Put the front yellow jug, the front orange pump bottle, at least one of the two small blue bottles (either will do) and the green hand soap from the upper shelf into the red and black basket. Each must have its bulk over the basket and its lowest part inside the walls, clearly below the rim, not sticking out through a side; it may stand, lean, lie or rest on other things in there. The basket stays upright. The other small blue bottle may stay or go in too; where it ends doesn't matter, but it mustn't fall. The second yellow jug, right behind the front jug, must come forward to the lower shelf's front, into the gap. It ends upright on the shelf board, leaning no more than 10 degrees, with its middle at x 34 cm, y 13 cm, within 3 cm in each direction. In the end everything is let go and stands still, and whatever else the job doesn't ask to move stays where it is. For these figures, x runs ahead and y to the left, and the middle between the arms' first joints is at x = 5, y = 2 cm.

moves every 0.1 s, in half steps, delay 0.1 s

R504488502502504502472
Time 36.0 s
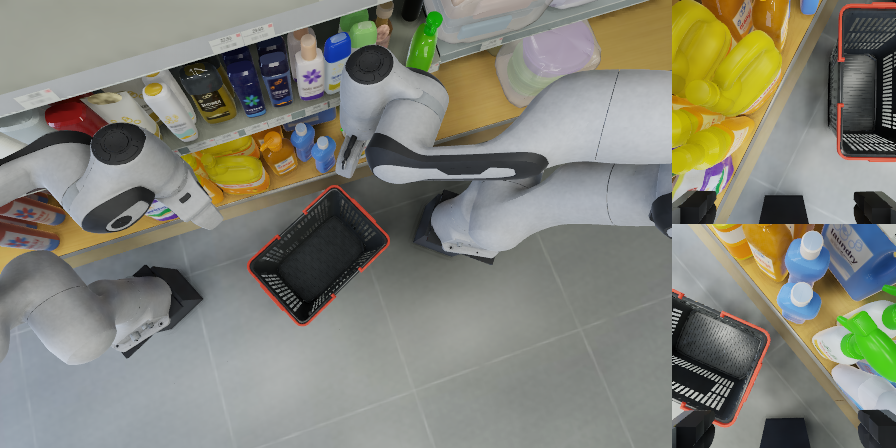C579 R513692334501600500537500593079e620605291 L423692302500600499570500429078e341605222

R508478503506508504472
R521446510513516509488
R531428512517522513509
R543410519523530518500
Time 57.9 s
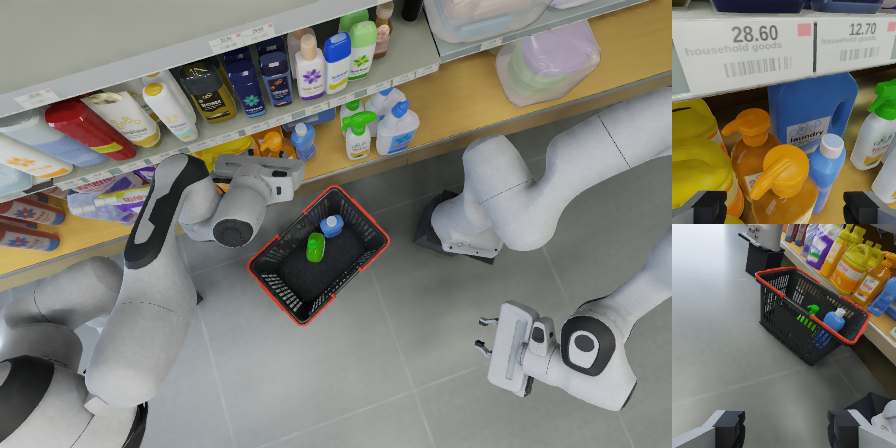C579 R588727227432567531513468594045e651626307 L458706335507561579600499492066e412624210

hold
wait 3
L499506508
L501512516
L504524532
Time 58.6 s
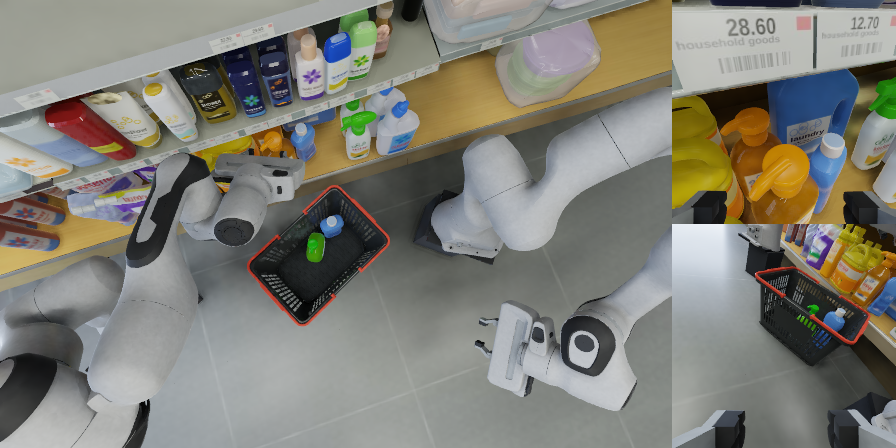C579 R588727227432567531513468594045e651626307 L458706336507561579600500492066e414624211

L507532545
L507530543
L506522532
L504518522
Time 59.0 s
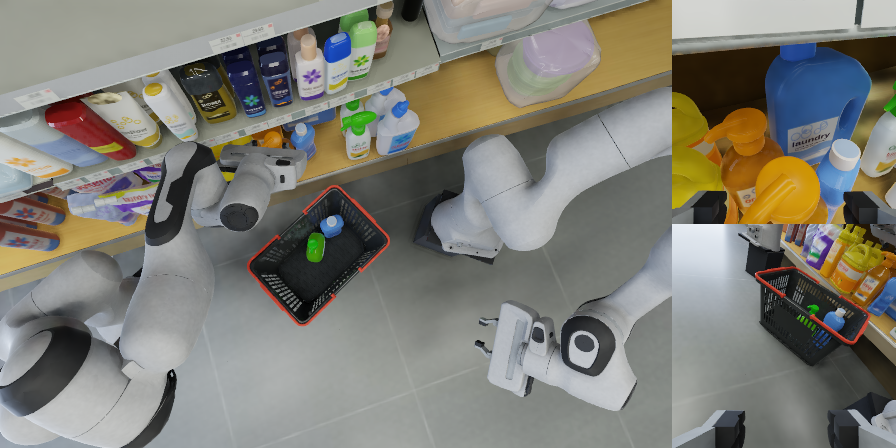C579 R588727227432567531513468594045e651626307 L458712344507562578600500492066e421627219

L504520522
L504520522
L505516520
L503506508500502500493
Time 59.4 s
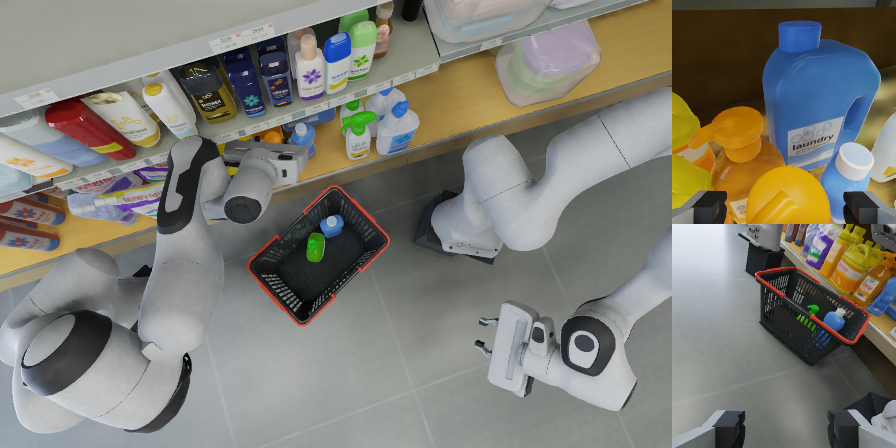C579 R588727227432567531513468594045e651626307 L459716348507562578600500492066e425630223

L502502502500502500493
L500500500500500500486
L500500500500500500486
L500500500500500500486
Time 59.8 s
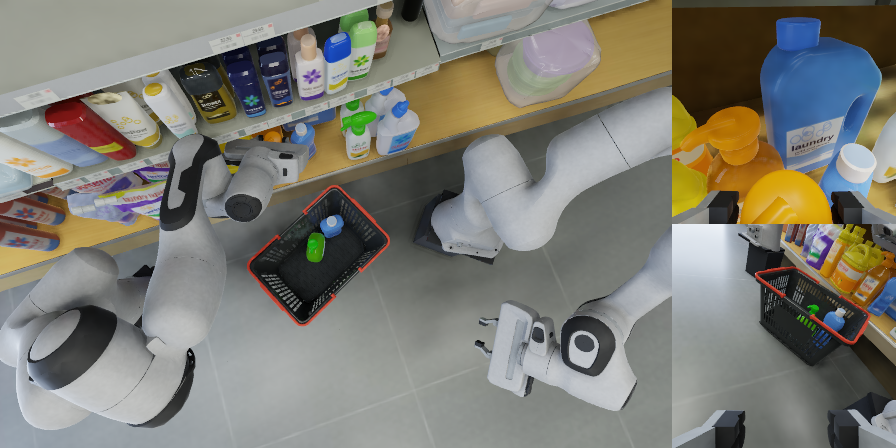C579 R588727227432567531513468594045e651626307 L459716349507562578600500491049e425630224

L500500500500500500486
L500500500500500500493
L500500500500500500493
L500494500500500500493
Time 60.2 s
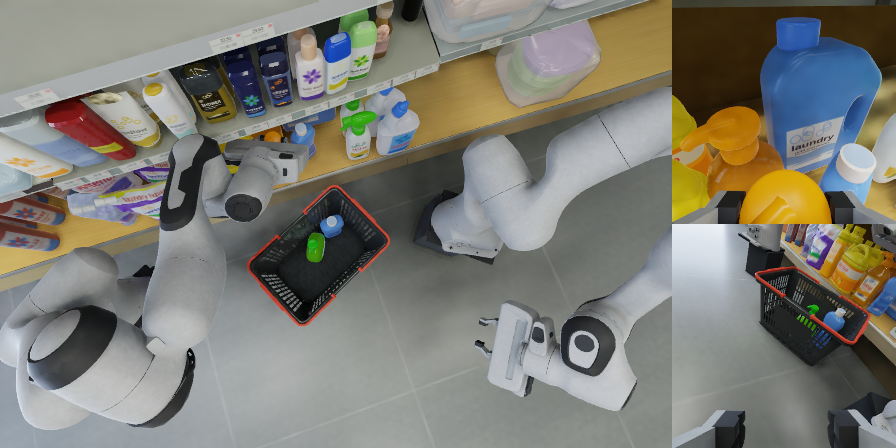C579 R588727227432567531513468594045e651626307 L459716349507562578600500491045e425630224

L500490500
L500484500
L500480500
L500484500
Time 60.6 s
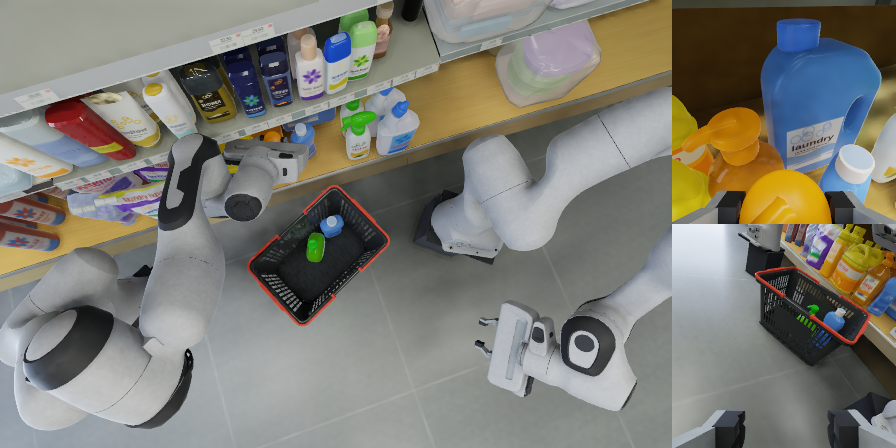C579 R588727227432567531513468594045e651626307 L459715349507562578600500491045e425630224

L502490500
L502494502
L502494502
L502492502
L502492502
L500494502
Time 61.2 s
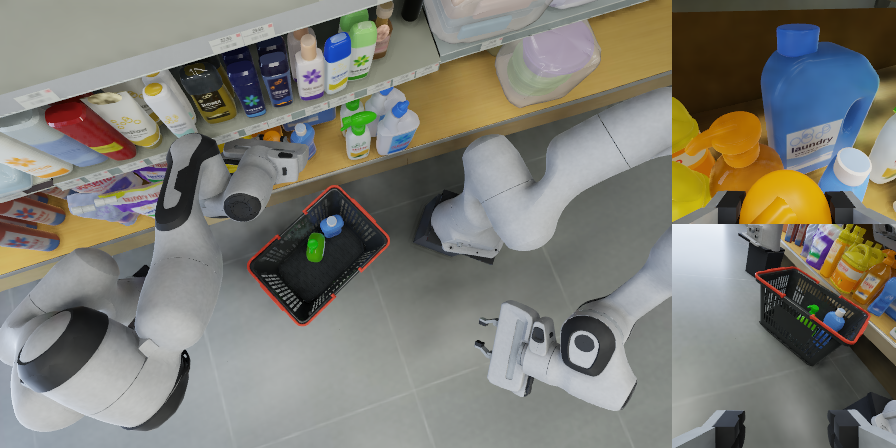C579 R588727227432567531513468594045e651626307 L459714349507562578600500491045e424629224

hold
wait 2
L503492488
L506486478
L514472451
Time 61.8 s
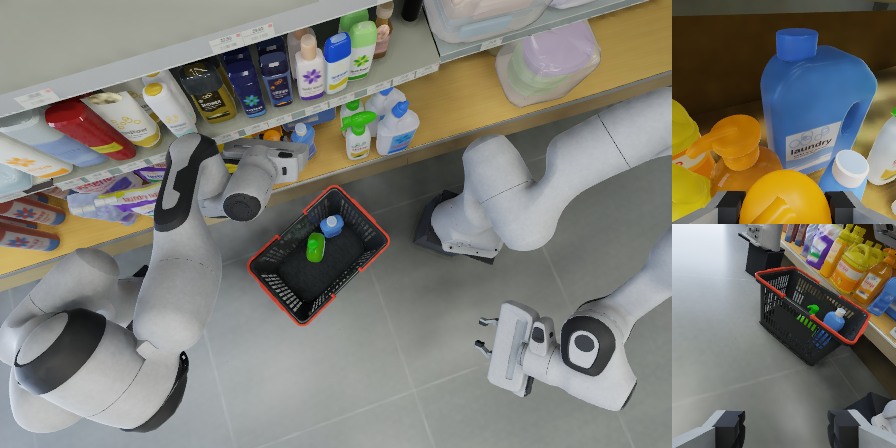C579 R588727227432567531513468594045e651626307 L460713348508562578600500491045e422628222

L517464431
L520456419
L518454419
L524458424
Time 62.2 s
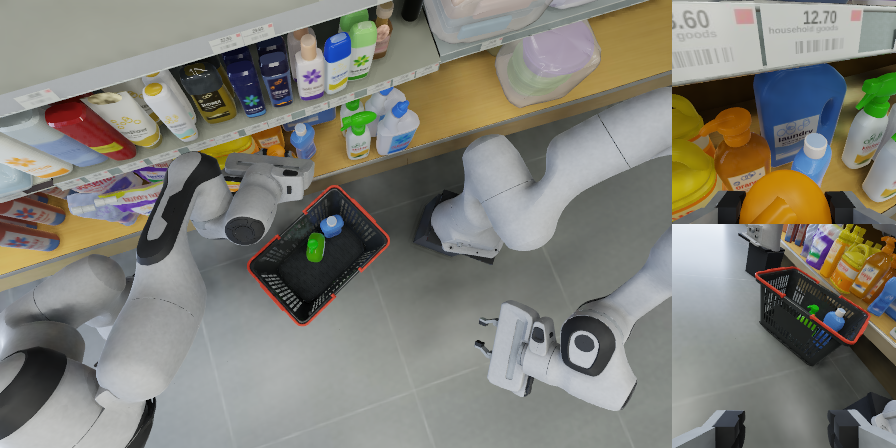C579 R588727227432567531513468594045e651626307 L464705334508562578600500490045e413625210

L532464424
L560480420
L582490422
L600500423502498502490
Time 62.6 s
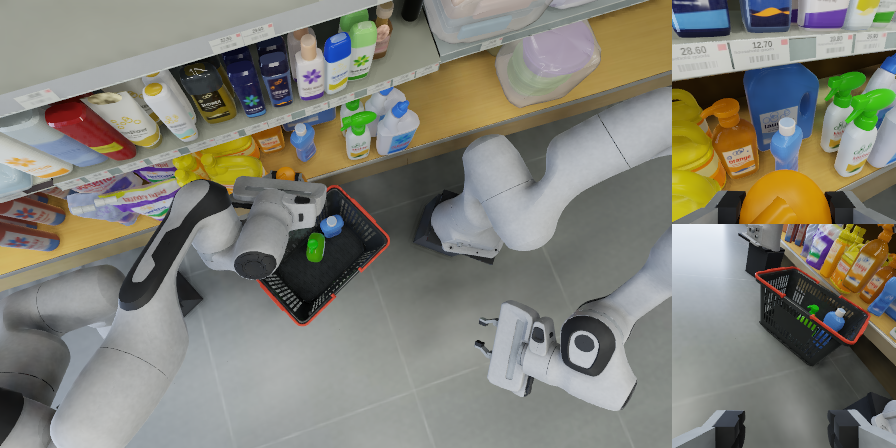C579 R588727227432567531513468594045e651626307 L473700317508562578600499490045e402624199

L602504425
L602504425
L602504425502498502490
L597518429
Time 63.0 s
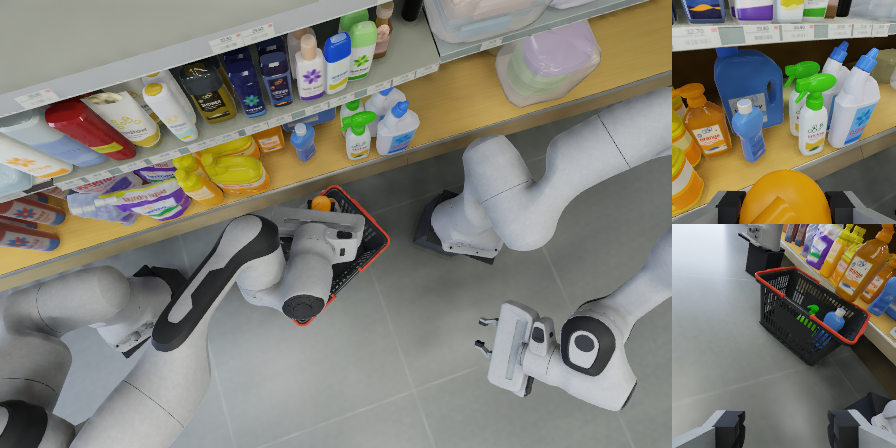C579 R588727227432567531513468594045e651626307 L494700300508562578600500490045e404629194

L595530431
L563568456
L535598481
L508618503
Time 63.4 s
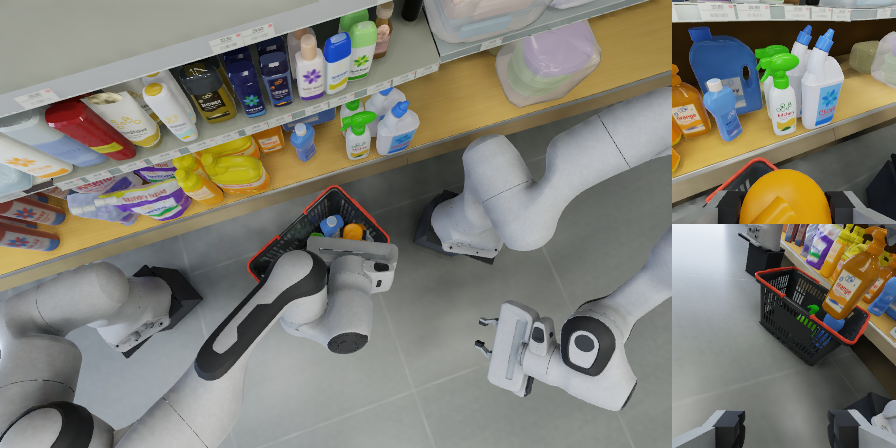C579 R588727227432567531513468594045e651626307 L510709287506562578600501491045e411638192

L506614504
L504610502
L502612502
L502608504
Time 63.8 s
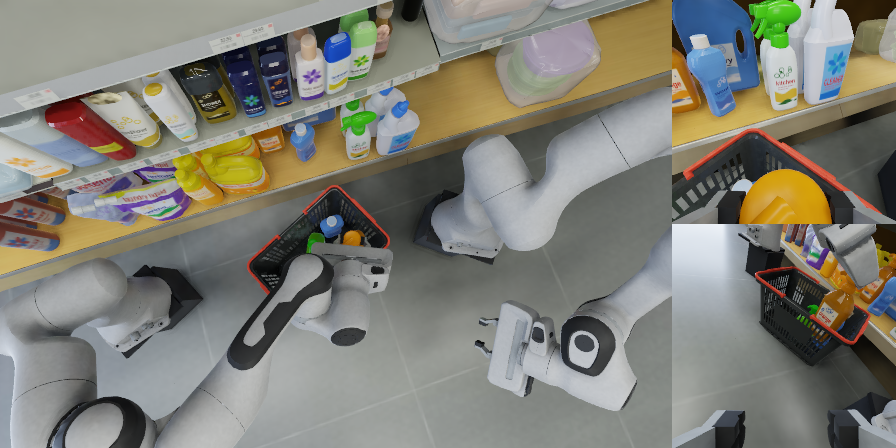C579 R588727227432567531513468594045e651626307 L511732286506562578600501491045e419650191

L502600506
L502570504
L500550504
L500532504
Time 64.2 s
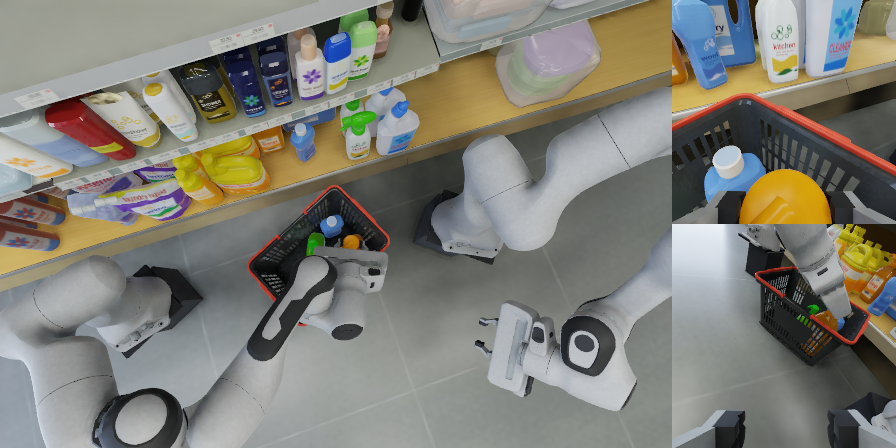C579 R588727227432567531513468594045e651626307 L511750287507562578600501491045e424662192

L498530504
L498520504500498502515
L496510504500498502515
L496504504500498500512
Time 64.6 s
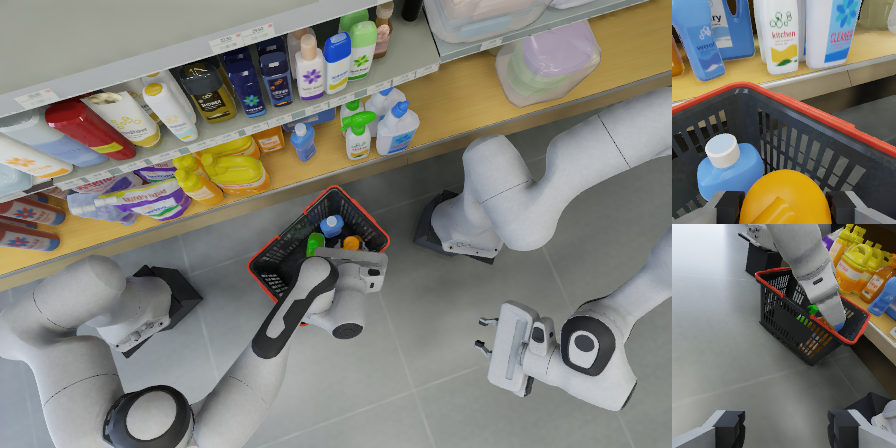C579 R588727227432567531513468594045e651626307 L512754287506562579600502491053e425664192

L492510501
L492514501
L494512502
L496508502
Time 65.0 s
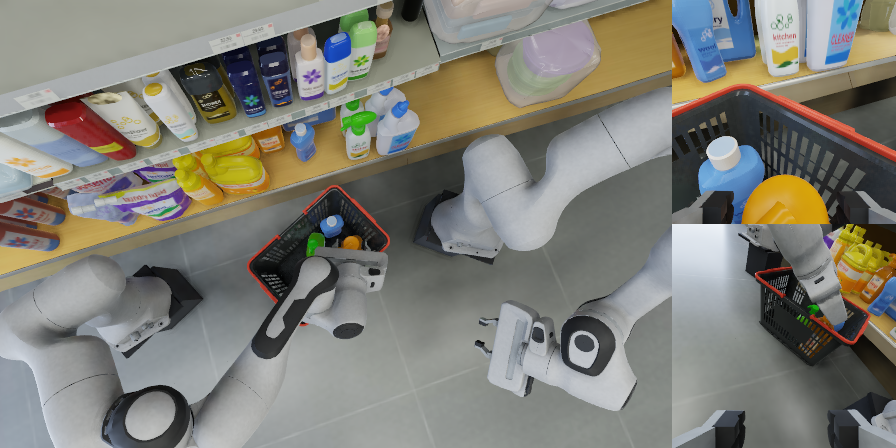C579 R588727227432567531513468594045e651626307 L511754287506562579600502491058e425664192

L498506502
hold
hold
hold
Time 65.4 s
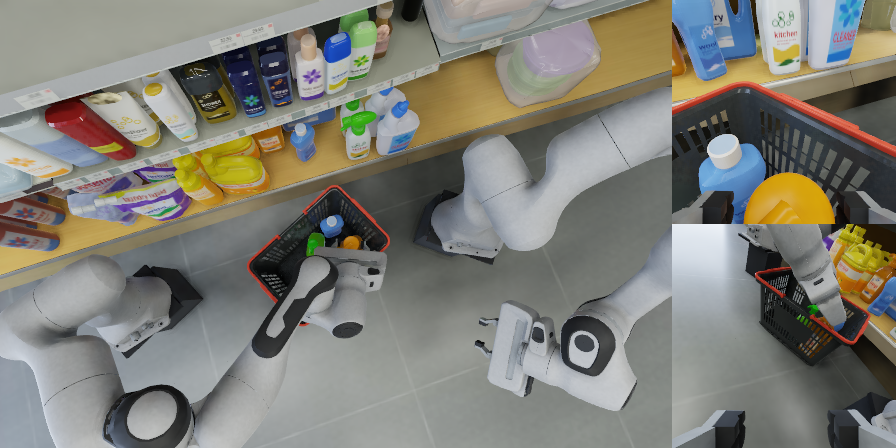C579 R588727227432567531513468594045e651626307 L511755287506562578600502491058e425664192

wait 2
L500488500
L500476500
L500446500
L496426498
L494422500
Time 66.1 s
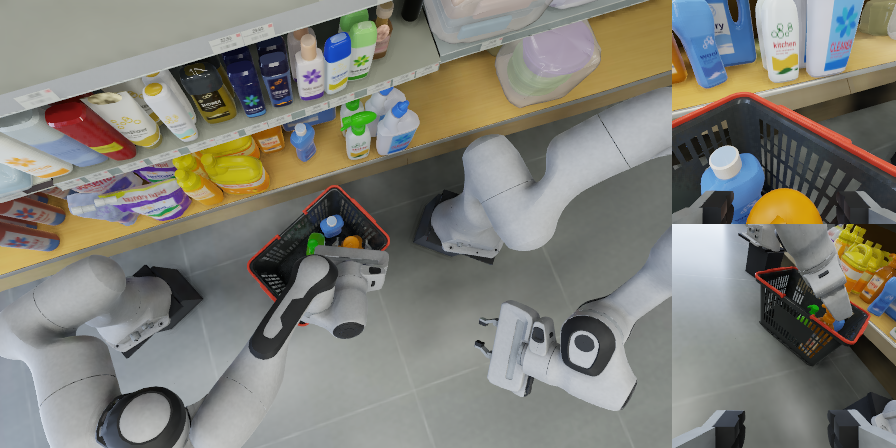C579 R588727227432567531513468594045e651626307 L512748287506562578600501491058e424661192

L492430503
L473444514502494502500
L454448521502488502500
L420454528504478502493
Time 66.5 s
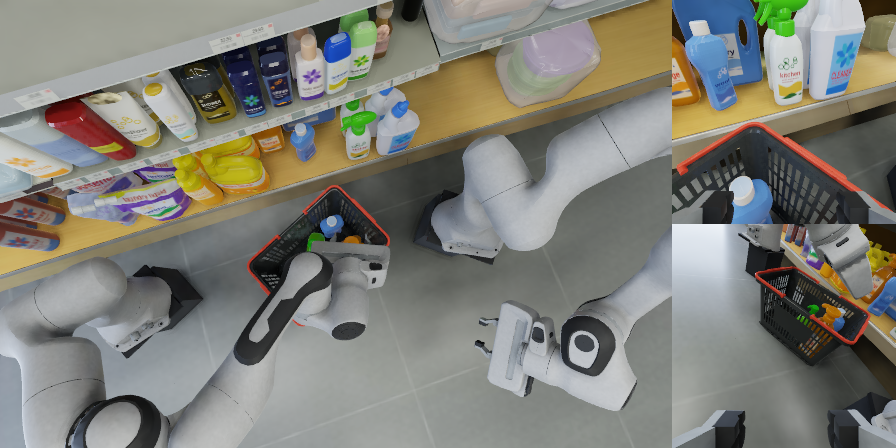C579 R588727227432567531513468594045e651626307 L509734290503561579600501495058e420653191

L399458535506470502493
L385460540506466502500
L389460538506466502500
L387460538506464502500
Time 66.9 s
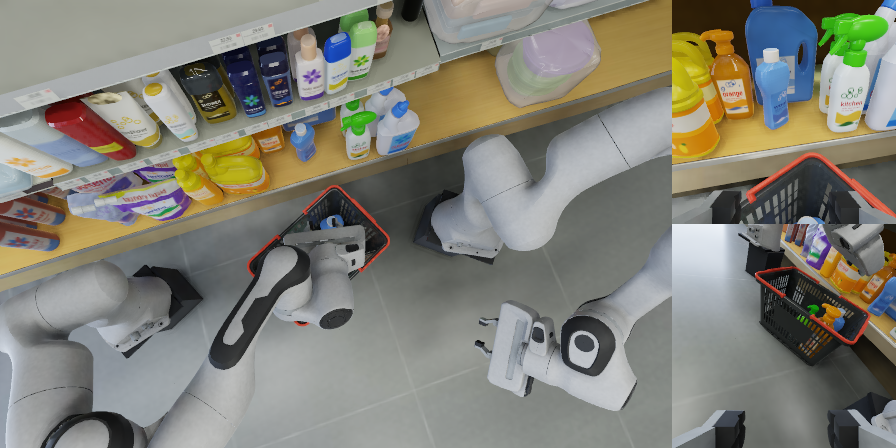C579 R588727227432567531513468594045e651626307 L488726298485558580599502517050e414650187

L389460538506464502500
L389460538506466502500
L389460540506466500500
L389462538506466500500
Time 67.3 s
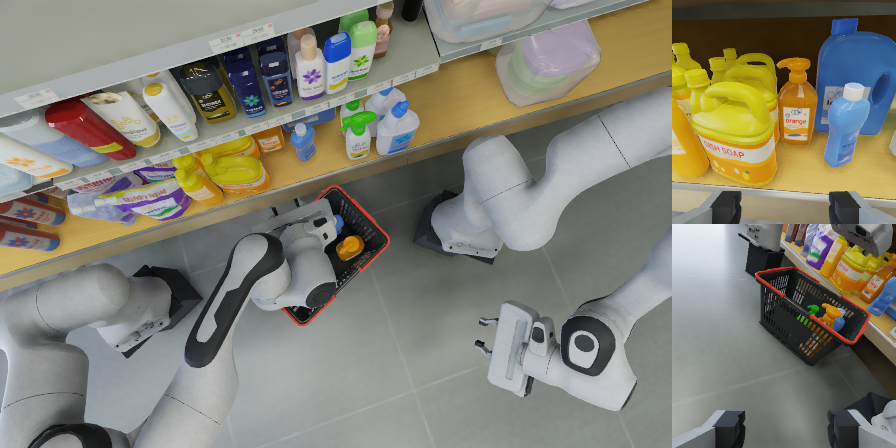C579 R588727227432567531513468594045e651626307 L465718307463554576590502543050e410648185

L389462538506466502500
L389462540506466502500
L391462540504468502500
L409474544502478502500
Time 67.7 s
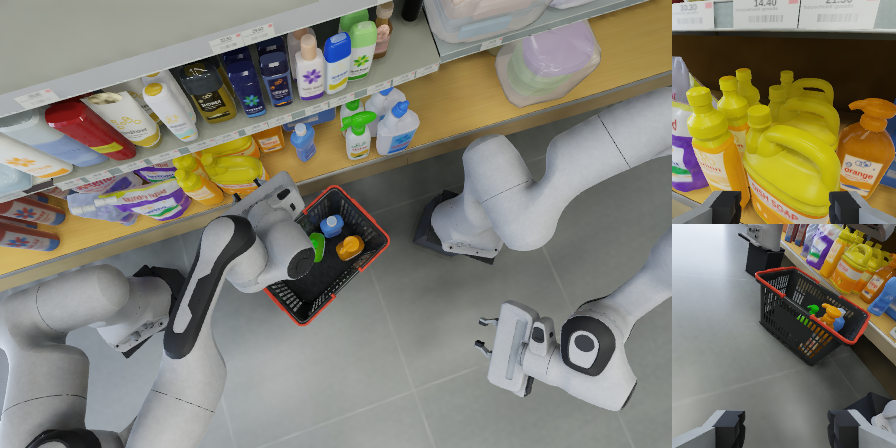C579 R588727227432567531513468594045e651626307 L441710315445551566577500564050e410648184

L426484547502486502500
L453494537
L470498526
L491498507
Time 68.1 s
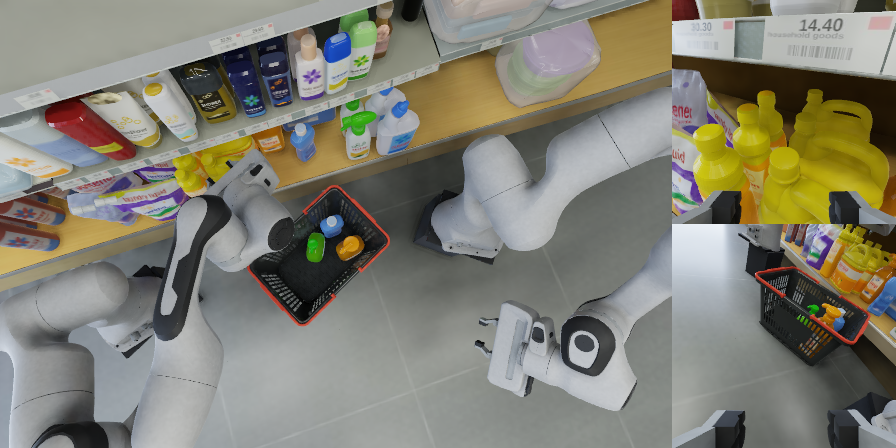C579 R588727227432567531513468594045e651626307 L428707324438550561570500571050e413648187

L494498500
hold
hold
hold
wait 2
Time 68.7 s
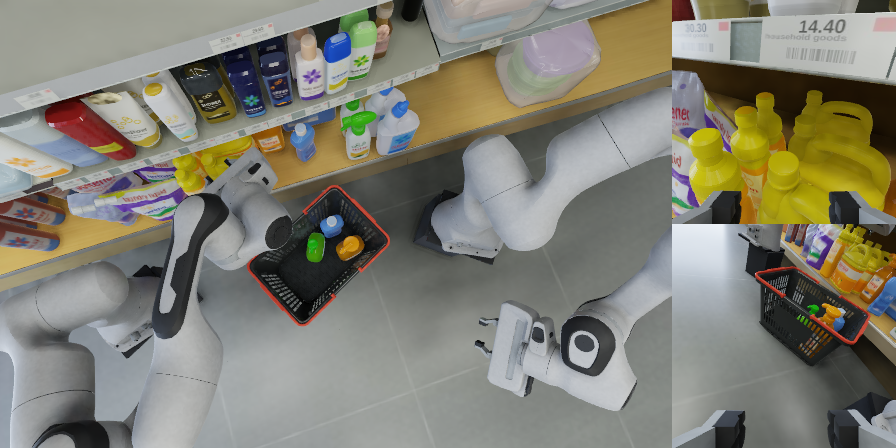C579 R588727227432567531513468594045e651626307 L427707324438550561570500571050e414648188

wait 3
L496506506
L489510511
L476520526
L467528536
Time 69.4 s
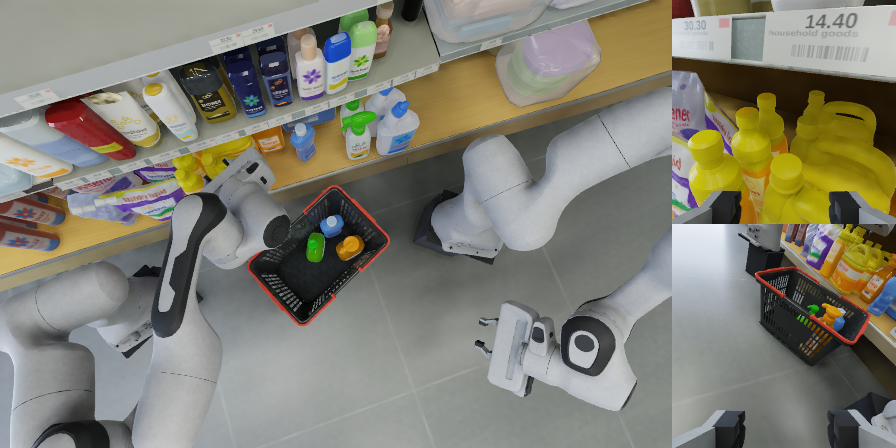C579 R588727227432567531513468594045e651626307 L425708325438549561570500571050e414648188

L469528536
L478524526
L485518519
L483520519
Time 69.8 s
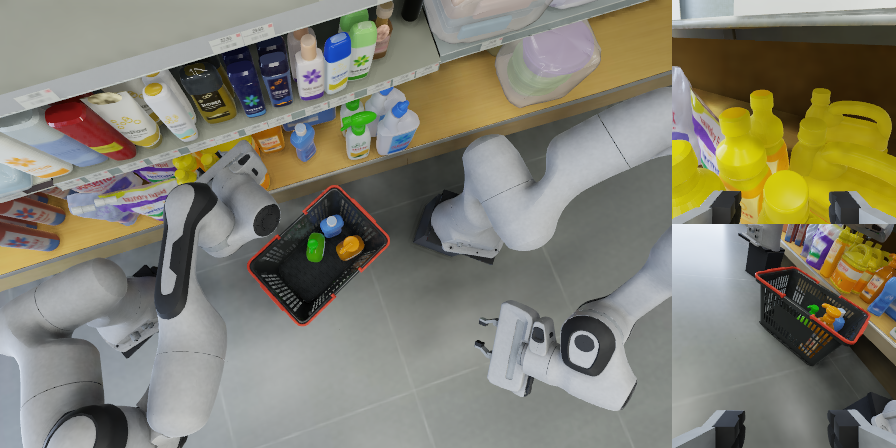C579 R588727227432567531513468594045e651626307 L419712331438549561570500571050e419648193

L483516519
L487516519
L495508510500502498460
L500506502500502498460
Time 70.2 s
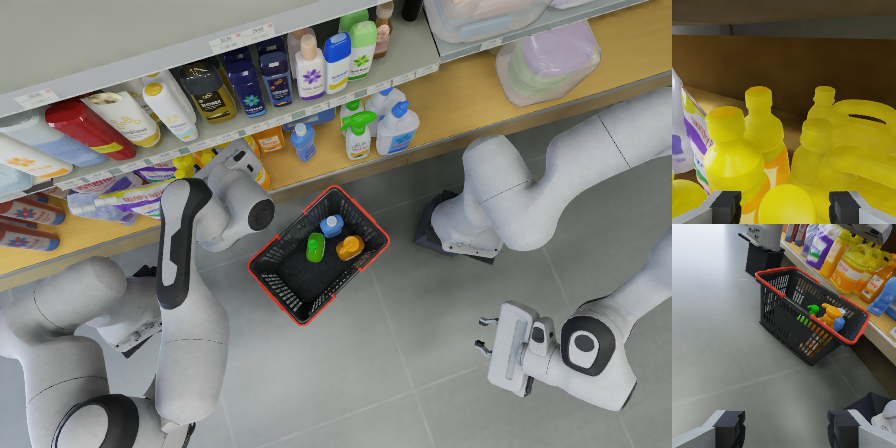C579 R588727227432567531513468594045e651626307 L416715335438549561570500571043e422649196

L500502498500500500464
L500502498500500500470
L500502500500500500470
L500502500500500500470
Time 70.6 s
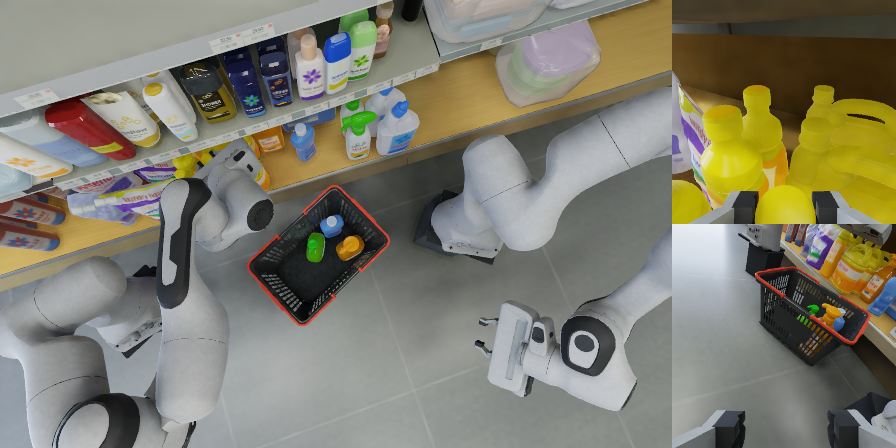C579 R588727227432567531513468594045e651626307 L416715335439549562571500571030e422649196

L502498500
L506492500
L508488501
L510482501
L506484502
L502486502
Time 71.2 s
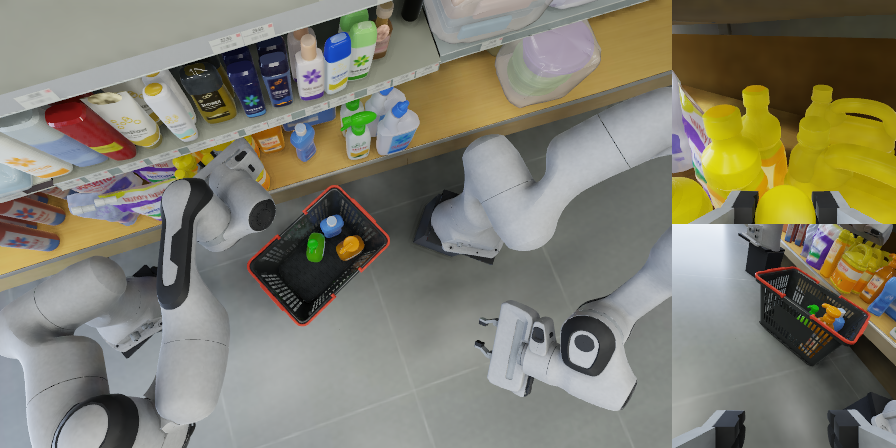C579 R588727227432567531513468594045e651626307 L417714334439550561571500571030e422649196

L500486504
L500486504
L500486504
L500486504
L502488504
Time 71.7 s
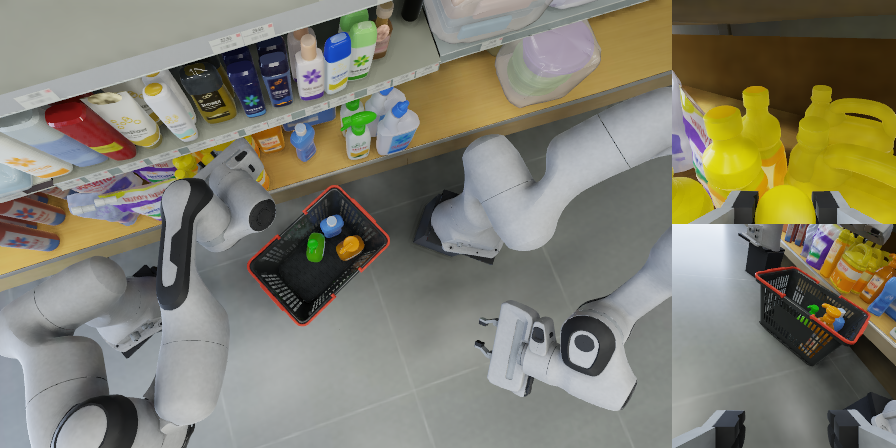C579 R588727227432567531513468594045e651626307 L417714334439550561571500571030e422649195

L502492504
L502496502
hold
hold
